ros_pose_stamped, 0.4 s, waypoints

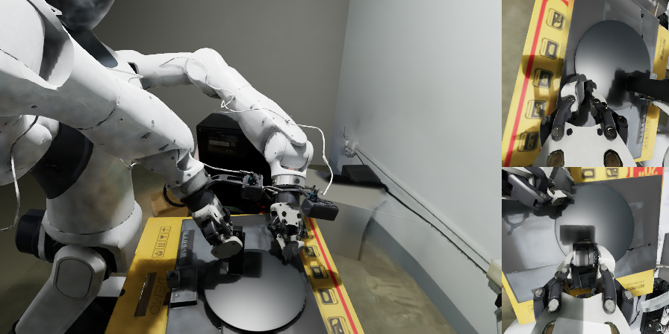R 371 -204 217, 52 -14 -84, -1 -99 16, 31. L 484 -173 170, -3 -70 -71, -89 -31 34, 0. Camera 430 -667 639, -4 89 -45, 100 5 0
right_pose: {position: {x: 0.3714, y: -0.2036, z: 0.2171}, orientation: {x: 0.960, y: 0.017, z: 0.270, w: 0.077}}
right_gripper: {position: 0.0310}
left_pose: {position: {x: 0.4840, y: -0.1726, z: 0.1701}, orientation: {x: 0.789, y: -0.482, z: 0.187, w: 0.332}}
left_gripper: {position: 0.0000}

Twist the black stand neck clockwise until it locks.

right_pose: {position: {x: 0.3706, y: -0.2029, z: 0.2151}, orientation: {x: 0.961, y: -0.019, z: 0.262, w: 0.087}}
right_gripper: {position: 0.0000}
left_pose: {position: {x: 0.4812, y: -0.1713, z: 0.1661}, orientation: {x: 0.790, y: -0.485, z: 0.181, w: 0.329}}
